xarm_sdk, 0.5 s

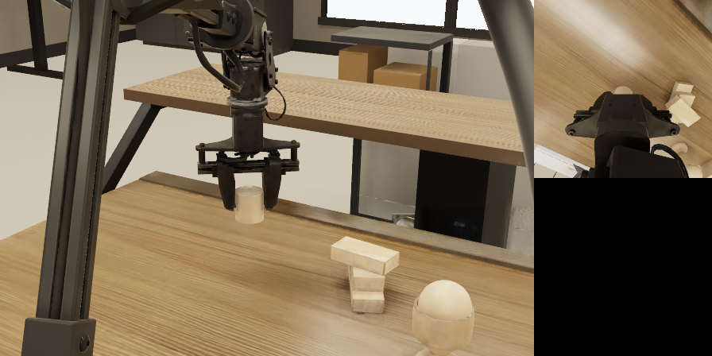R 380 121 85, 1 0 -100, 58 -81 0, 29. Camera -192 -234 352, 81 47 -35, 50 -86 0
arm.set_servo_cartesian([379.8, 120.9, 84.7, 179.8, -0.2, 35.4])
arm.set_gripper_position(476)

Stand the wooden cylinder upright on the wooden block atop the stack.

arm.set_servo_cartesian([401.7, 21.3, 89.6, 180.3, -0.1, 22.6])
arm.set_gripper_position(0)
